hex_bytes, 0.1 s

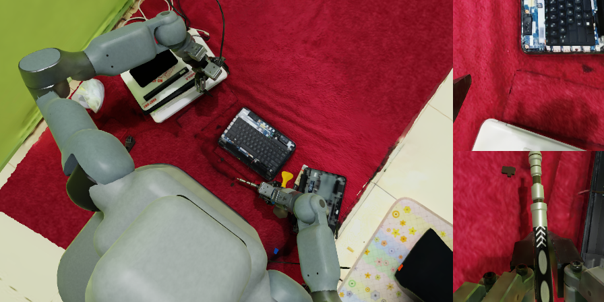R 121 1320 -92, -47 87 17, 37 1 93, 11. L -21 1187 276, 49 79 -36, -59 0 -81, 100. Camera 1384, 0 100 4, 100 0 0

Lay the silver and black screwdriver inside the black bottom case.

71180A75077A7A095BFFF800800800800800800000
